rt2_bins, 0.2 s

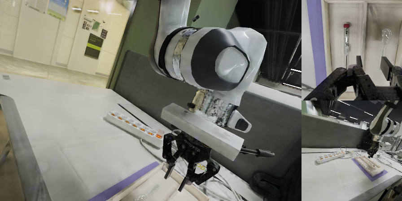R 455 -141 110, 0 0 -100, -6 100 0, 37. Camera 123 -220 336, 80 57 -21, 60 -71 37

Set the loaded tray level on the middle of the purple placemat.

0 128 128 128 128 128 128 150
